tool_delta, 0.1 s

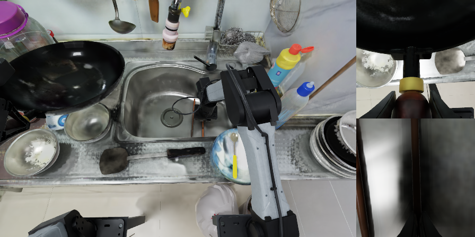R 123 740 394, 0 99 12, 100 1 -7, 6. L -310 291 143, -3 94 33, 100 5 -5, 32. Camera 754, 0 88 47, 100 0 0

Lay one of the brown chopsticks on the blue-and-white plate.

R498502476499498500494 L500500500500500500468
